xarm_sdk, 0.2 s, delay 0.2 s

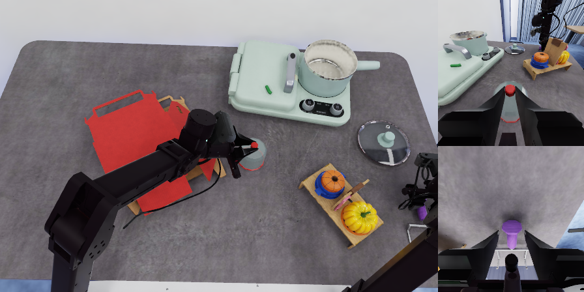R 255 -580 19, -19 1 -98, -9 -100 0, 54. L 396 -117 117, 22 -89 -40, -97 -24 0, 19. Camera 0 2 850, 48 -4 -88, -2 -100 3
right.set_servo_cartesian([255.1, -580.1, 19.2, 179.9, 11.0, -4.9])
right.set_gripper_position(524)
left.set_servo_cartesian([395.7, -116.8, 116.7, -179.6, -66.7, -76.5])
left.set_gripper_position(187)

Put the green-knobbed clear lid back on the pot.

right.set_servo_cartesian([255.5, -578.3, 55.8, 180.0, 1.8, -5.3])
right.set_gripper_position(533)
left.set_servo_cartesian([395.7, -116.7, 116.5, -179.6, -66.7, -76.5])
left.set_gripper_position(0)
